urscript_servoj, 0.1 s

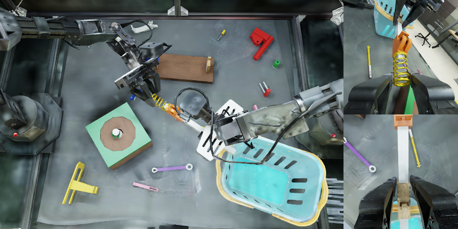R joints 16 0 19 -17 60 58, -59 -83 147, 19 26 -95, 83 -56 2, 18. L joints 33 12 27 -72 70 91, 35 57 142, -72 -54 -43, -69 51 51, 23. Camera -248 -5 862, 32 2 -95, 2 -100 -2
servoj([0.2824, -0.0050, 0.3278, -0.3038, 1.0495, 1.0130]) # right
rq_move(180) # right
servoj([0.5767, 0.2152, 0.4727, -1.2520, 1.2252, 1.5804]) # left
rq_move(158) # left

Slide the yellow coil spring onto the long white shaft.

rq_move(255) # right
servoj([0.5601, 0.2234, 0.4601, -1.2628, 1.2114, 1.5702]) # left
rq_move(255) # left
